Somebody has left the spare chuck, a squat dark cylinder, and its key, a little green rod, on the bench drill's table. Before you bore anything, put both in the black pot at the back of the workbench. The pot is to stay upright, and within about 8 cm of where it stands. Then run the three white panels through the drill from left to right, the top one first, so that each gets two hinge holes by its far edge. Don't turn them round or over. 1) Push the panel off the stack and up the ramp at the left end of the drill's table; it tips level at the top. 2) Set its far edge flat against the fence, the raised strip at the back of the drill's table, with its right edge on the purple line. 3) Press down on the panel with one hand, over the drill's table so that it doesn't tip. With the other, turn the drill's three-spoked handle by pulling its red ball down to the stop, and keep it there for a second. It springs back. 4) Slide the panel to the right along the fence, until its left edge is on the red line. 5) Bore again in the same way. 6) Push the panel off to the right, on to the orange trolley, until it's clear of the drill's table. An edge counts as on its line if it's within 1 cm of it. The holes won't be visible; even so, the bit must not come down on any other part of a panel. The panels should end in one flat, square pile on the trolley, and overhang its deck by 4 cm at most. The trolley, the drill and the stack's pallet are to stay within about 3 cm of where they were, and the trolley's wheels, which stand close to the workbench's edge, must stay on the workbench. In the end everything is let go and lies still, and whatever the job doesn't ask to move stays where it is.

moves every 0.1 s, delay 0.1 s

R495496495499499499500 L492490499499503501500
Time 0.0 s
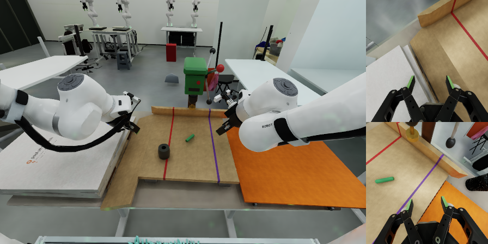C538 R550618387481583552576479562083e602508264 L444622386518586547586509449082e396509266

R490492490497497498500 L485480498498505502500
R483486485495496497500 L469470494497509502500
R481484483495496497500 L459469491497511503500
R477484481494495496500 L446481489496513503500
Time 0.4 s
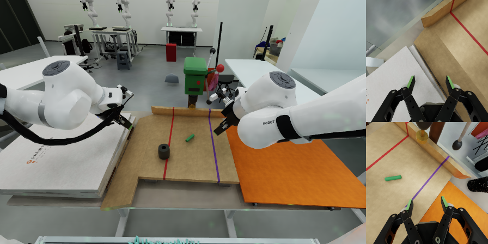C538 R545615382481586547572480566083e603509260 L435614385520588543580511441082e390510259

R475484479493494496500 L441491487496513504500
R470483479492494495500 L439499487495513504500
R467484479492494495500 L439499487496514504500
R464489480492494495494 L439499487496514504500
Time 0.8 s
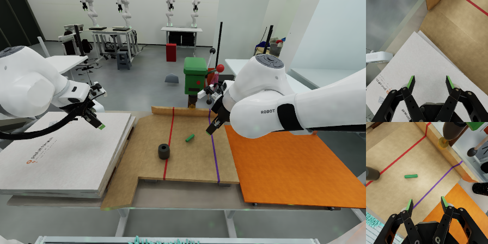C538 R534608373483592536565482574083e603509257 L410610380522592534567511426082e380513249

R463492483493494495494 L438500487496513504500
R461495486492494495493 L439500487496513504500
R460495486492494495500 L439499488496514504500
R460496488492493495500 L439500487496514504500
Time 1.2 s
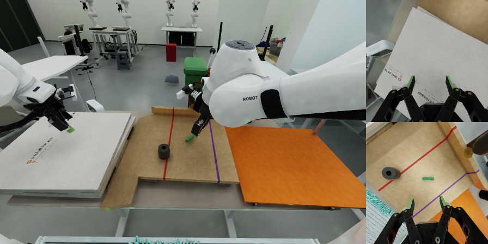C538 R518605366487596525556486582076e599509262 L384611375522594524550511414082e376515246

R460498488493493495500 L438500487496513505500
R460498488493494494500 L438501488496513505500
R460498488493494494500 L438500488496513504500
R463500490493494495500 L438501489495513504500
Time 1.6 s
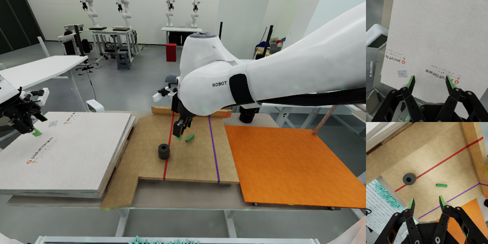C538 R501605360492599513546492588074e592510273 L358611369519597516532509406082e374515248

R466503491493495496500 L438501489495514504500
R473505493494496496500 L439507491496514504500
R475505493495496496500 L439513493496513504500
R482506495497497497500 L447521496496512504500
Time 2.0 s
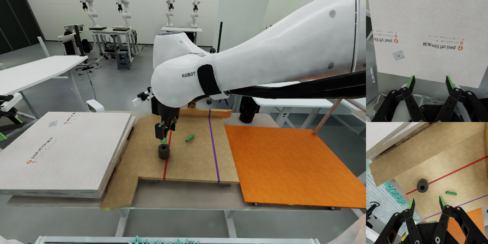C538 R488607356497600503539498592074e583513284 L331613365515599506512505401082e374513258

R486507497497497497500 L455524501496511503500
R495504499 L469521504498508502500
R498499500 L476516503499506502500
R501498501 L491508502500503501500
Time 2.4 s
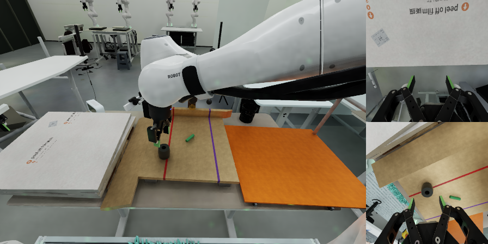C538 R483609355500600499536500593074e579516289 L315621364511599500498500400082e380512278

L495503502
L502498502
L497498497
hold
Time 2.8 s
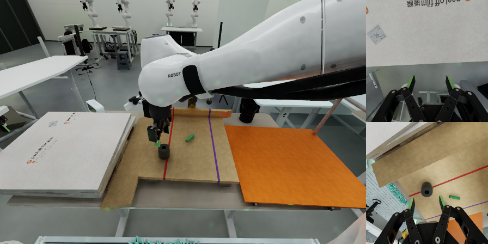C538 R483609355501600499536500593074e579515289 L313622365510599500496500400082e387512287

L502501501
hold
hold
hold
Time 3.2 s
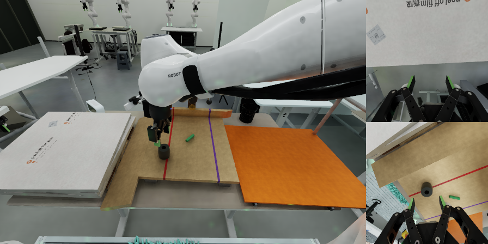C538 R483609355501600500536500593074e579515289 L313623365510599499496500400082e387512287

hold
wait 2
R500509499500500500494
R500518498500500500494
R500525498501500501493
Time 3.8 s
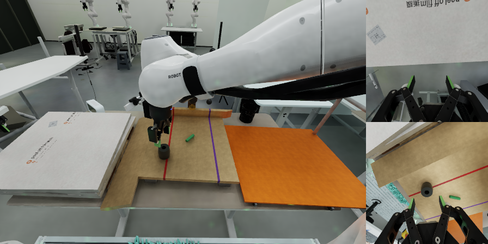C538 R484611355501600499536500593071e579515289 L313623365510599500496500400082e387512287

R499524499
R500517499
R499512500
R499506500500501500460
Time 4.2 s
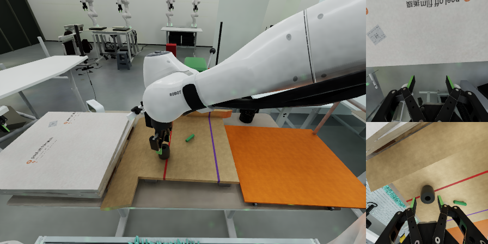C538 R484619354500600500535500594066e578516290 L313623365510599500496500400082e387512287

R499503500500501500460
R499501500500500500460
R499501500500500500460
R499501500500500500460
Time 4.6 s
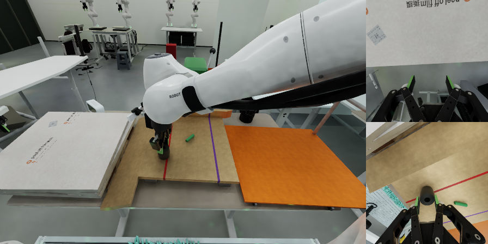C538 R484620354500600500536500593047e578516290 L313623365510599500496500400082e387512287

R499501500500500500460
R499501500500500500460
hold
R501489500500499500490
R504477500500498500490
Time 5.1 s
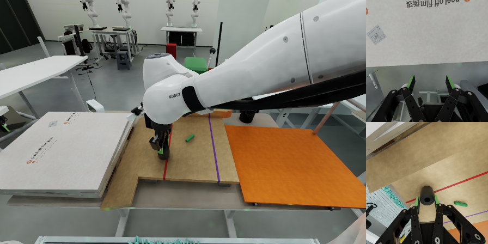C538 R484620354500600500536500593047e579516290 L313623365510599500496500400082e387512287

R519461503500496500490
R532454504499494500490
R551470507499494500490
R559487508500494501490
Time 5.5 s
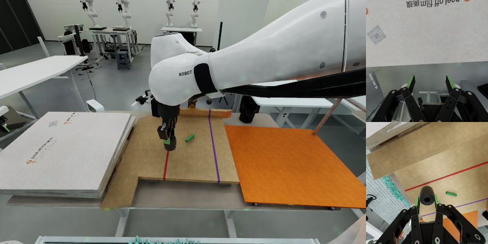C538 R493606356501600500529500596047e584513283 L313623365510599500496500400082e387512287

R565499509500494501490
R563496509500493501490
R561494508500493501490
R561495508500494501490
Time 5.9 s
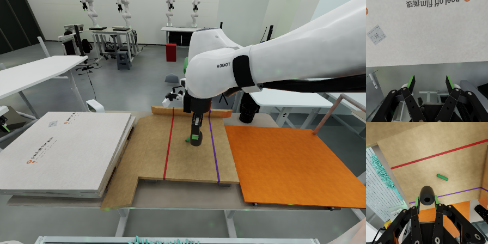C538 R519604360501600500520500598047e594509272 L313623365510599500496500400082e387512287

R562495508500494501490
R562495509501493501490
R562495512501493500490
R562495514501493500490
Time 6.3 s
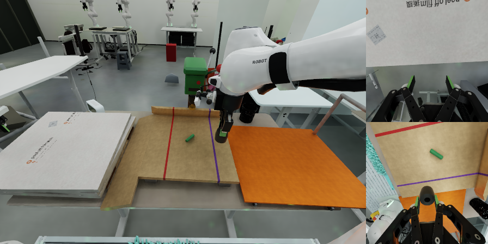C538 R545603364500600500511500599047e601508263 L313623365510599500496500400082e387512287

R558496522500493500490
R556496526500494500490
R552496535500494500490
R548496541500493500490
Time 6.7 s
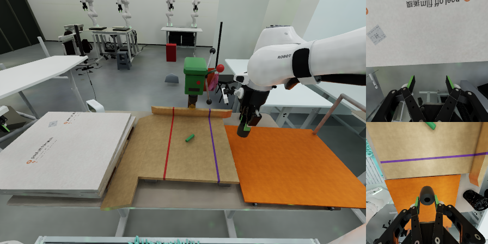C538 R570603373500600500501500600047e604509263 L313623365510599500496500400082e387512287

R541497549500493500490
R536498552500493500490
R528497556500494500490
R525497558500494501490
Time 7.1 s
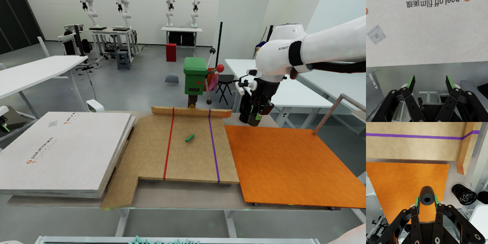C538 R587603393501600500491500600047e602510278 L313623365510599500496500400082e387512287

R520496560499493501490
R519496560499493501490
R517496561500494500490
R517496560500494501490
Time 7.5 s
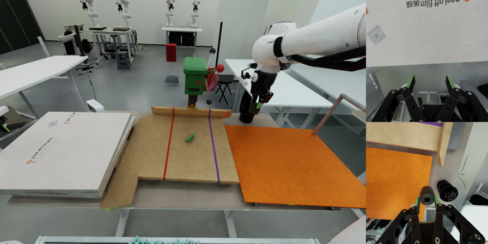C538 R596604418501600500482500598047e599517300 L313623365510599500496500400082e387512287

R519496560499493501490
R519495561499493501490
R517499557500494500490
R513501548500495501490
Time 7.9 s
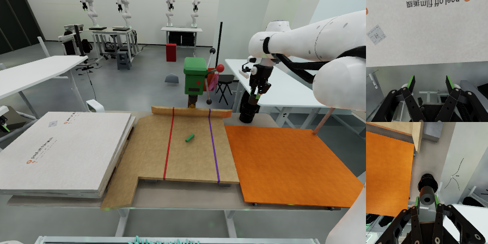C538 R605605443501600500473500596047e599532323 L313623365510599500496500400082e387512287

R507499527
R505499517500498501490
R504501514500497500490
R503501511
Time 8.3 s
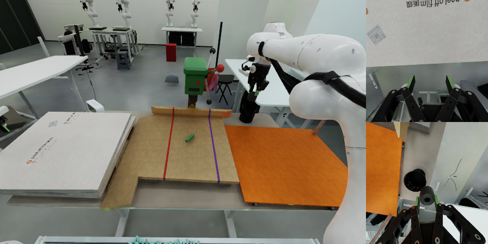C538 R608607454500600500468500595047e602548336 L313623365510599500496500400082e387512287

R503500505
R500493498
R499491497
R500497498
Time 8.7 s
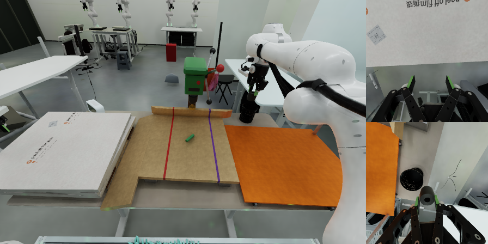C538 R608608456501600500467501594047e603555339 L313623365510599500496500400082e387512287

R501498500
R500497501
R500497500
hold
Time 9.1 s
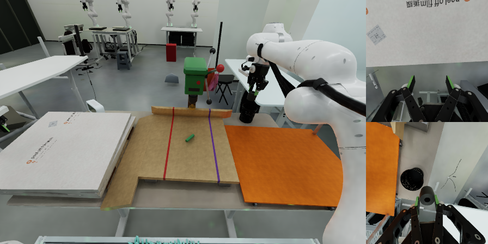C538 R608607456500600500467500594047e603554339 L313623365510599500496500400082e387512287

hold
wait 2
R497501490
R494501480
R489501465
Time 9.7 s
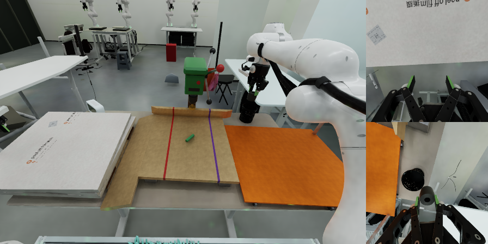C538 R608608454500600500467500594047e602550336 L313623365510599500496500400082e387512287

R488502457
R492515467
R497525481
R501530496
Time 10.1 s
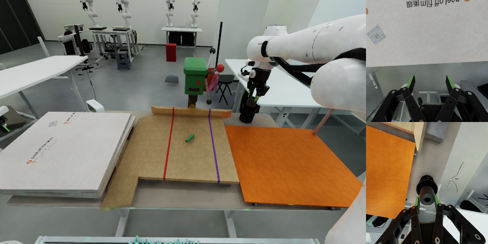C538 R603610440500600499467500594047e599531322 L313623365510599500496500400082e387512287

R502528499
R501519500
R500516500
R500511500
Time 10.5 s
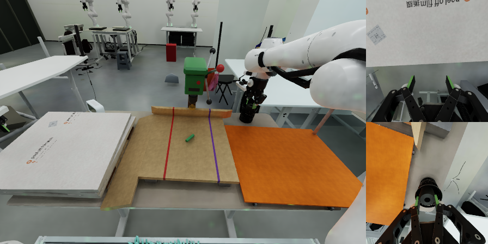C538 R603621440500600500467500594047e599532323 L313623365510599500496500400082e387512287

R500508501
R501503500500501500514
R501501500500501500506
R501500500500500500506
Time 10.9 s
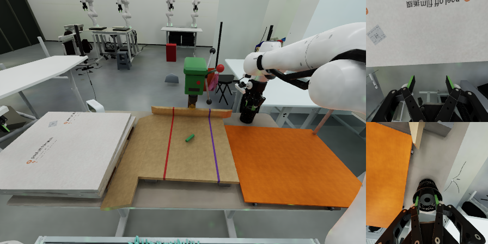C538 R603623440500600500467500595049e599532323 L313623365510599500496500400082e387512287

hold
R500504499
R500503499
R500503499
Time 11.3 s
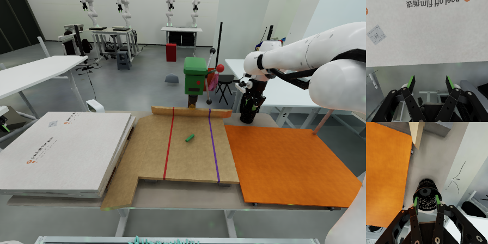C538 R603623440500600500467500594052e599532323 L313623365510599500496500400082e387512287

R500502499
R500502499
R500502499
R500502499
R500502499
R500489499500499500492
R500476499500497500492
R496456490500495500494
R492448480500494500500
R481467459500493499500
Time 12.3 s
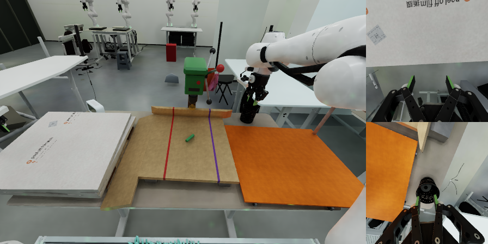C538 R602611438500600500462500593044e599529320 L313623365510599500496500400082e387512287

R500500500500500500500
R500500500500500500500
R505496507
R493486487
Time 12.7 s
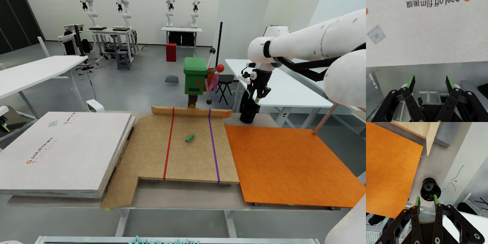C538 R601607434499600500459500591045e599526316 L313623365510599500496500400082e387512287

R496491495
R504505502
R502503503
R499496500
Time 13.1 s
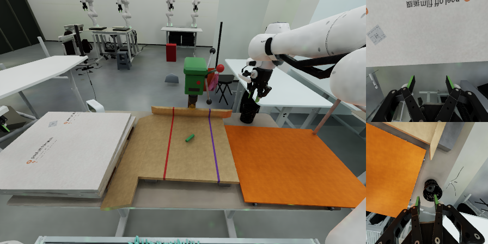C538 R599605432499600500459500591045e599524314 L313623365510599500496500400082e387512287

R500498498
hold
hold
hold
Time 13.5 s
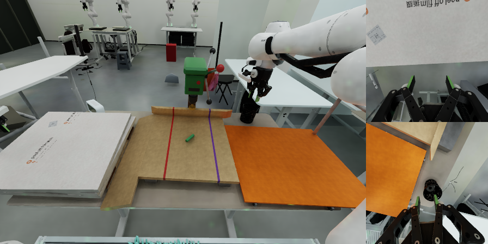C538 R599604432499600500459500591045e599524313 L313623365510599500496500400082e387512287

hold
hold
R494500491500499500500
R488500480500497500500
R479500464500495500500
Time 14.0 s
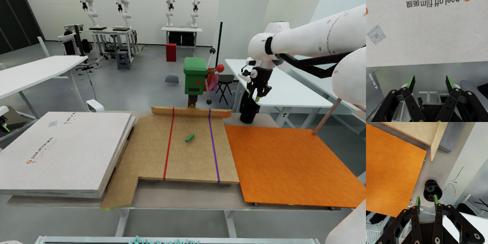C538 R598605430499600499458500591045e599523311 L313623365510599500496500400082e387512287

R474499455501495500500
R471500448501494500500
R470501446501494500500
R470501446500494500500
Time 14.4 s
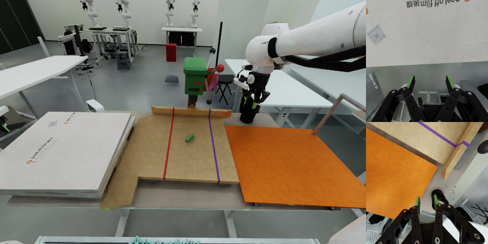C538 R586604412499600500450500587045e599514296 L313623365510599500496500400082e387512287

R470501447500494500500
R467501448501494500500
R466502449501494500500
R463503452501493499500
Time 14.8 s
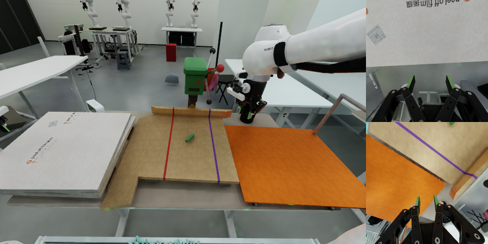C538 R572604390499600500442500582045e600509278 L313623365510599500496500400082e387512287

R460503455500493499500
R453504464500494500500
R449505470500495500500
R445507488500494500500
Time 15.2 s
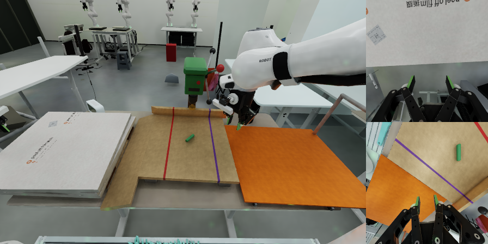C538 R554605373500600500434500575045e600509269 L313623365510599500496500400082e387512287

R442508500500494500500
R441509514500494500500
R442509518500494500500
R449511517500495500500
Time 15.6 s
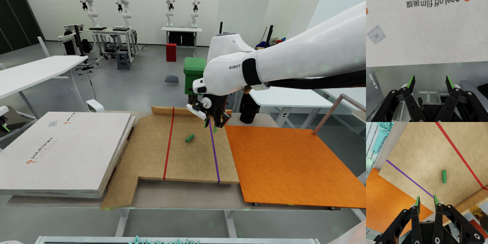C538 R529609374500600500427500569045e594510278 L313623365510599500496500400082e387512287

R456515514499495500500
R471515510500496500500
R480513507500497500500
R493506502
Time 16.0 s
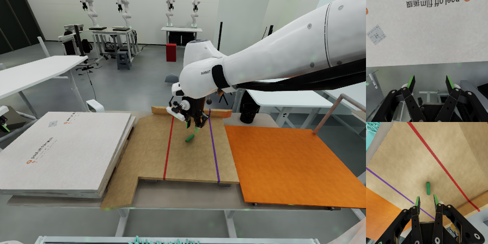C538 R513615379500600500423500564045e586514290 L313623365510599500496500400082e387512287

R498501501
hold
hold
hold
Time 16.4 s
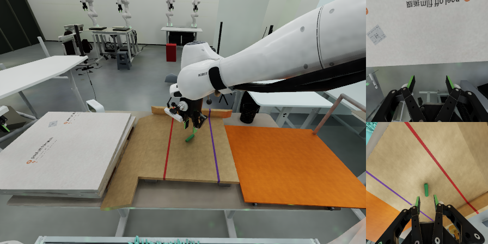C538 R512616380500600500423500563045e585515292 L313623365510599500496500400082e387512287

hold
R501510499500501499495
R501520499500502500495
R500528500500503500491
R500527502501503500495
R500519501
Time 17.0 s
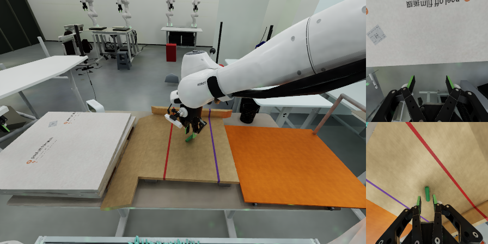C538 R513624379501600499424501566037e584516294 L313623365510599500496500400082e387512287

R499514501
R499506500500500501466
R499502501500500501466
R500500500500500500469
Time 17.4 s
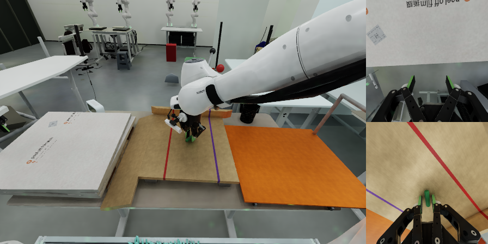C538 R513629379501600500425500566027e583517295 L313623365510599500496500400082e387512287

R500501500500500500479
R500501500500500500487
R500500500500500500487
R500500500500500500487
hold
R502488499500503500490
R504475499500507500490
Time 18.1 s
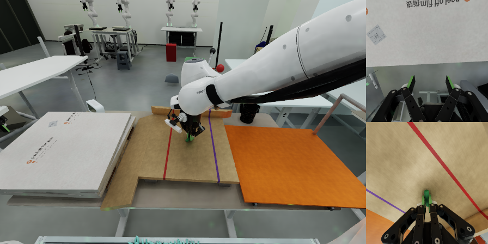C538 R513629379500600500425500567014e583516294 L313623365510599500496500400082e387512287

R518461495500511500490
R531457491499513500490
R550472487499515500490
R559487484500516500490
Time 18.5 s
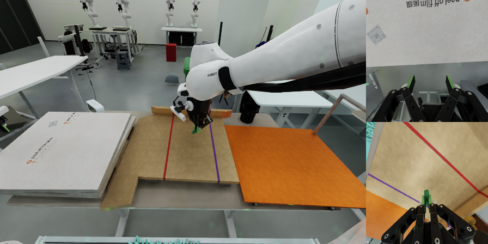C538 R522614377501600500438500578014e589512286 L313623365510599500496500400082e387512287

R563498485500516500490
R561496487501516501490
R561493496500516501490
R563495502500516500490
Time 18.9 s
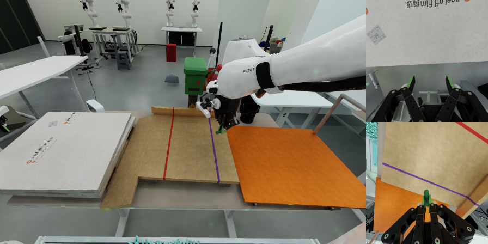C538 R548611372500600500459500591014e598509272 L313623365510599500496500400082e387512287

R560497516500516500490
R557497524500516500490
R549498537500516500490
R543499546500516499490
